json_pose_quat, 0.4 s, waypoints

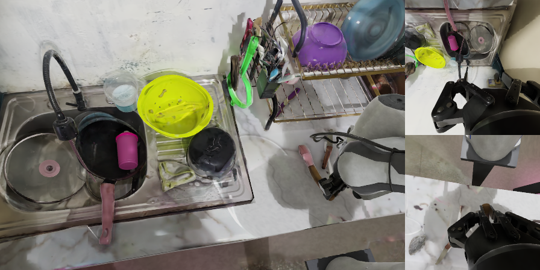R 235 -389 79, -29 0 -96, -13 99 4, 21. L 350 434 400, 49 -3 -87, 1 100 -3, 87. Camera 127 58 794, 43 -14 -89, -17 -98 7
{"right": {"position": [0.235, -0.389, 0.079], "rotation": [0.148, 0.067, -0.987, -0.010], "gripper": 0.021}, "left": {"position": [0.350, 0.434, 0.400], "rotation": [0.254, -0.001, 0.967, -0.014], "gripper": 0.087}}

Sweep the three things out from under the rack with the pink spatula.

{"right": {"position": [0.278, -0.390, 0.020], "rotation": [0.098, 0.066, -0.993, -0.010], "gripper": 0.000}}
